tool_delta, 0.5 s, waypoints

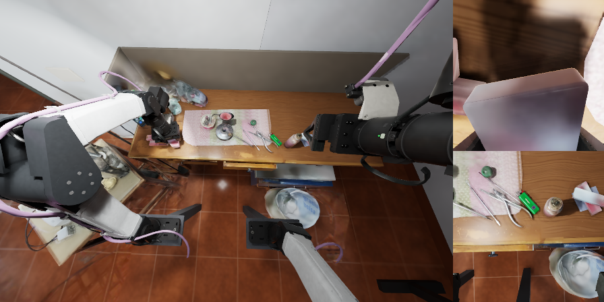R 235 267 128, 2 89 46, 100 1 -6, 90. L -251 541 231, -1 100 -7, 98 2 22, 50. Camera 579, 0 95 31, 100 0 0

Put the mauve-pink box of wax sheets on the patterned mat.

L498577481499508519489
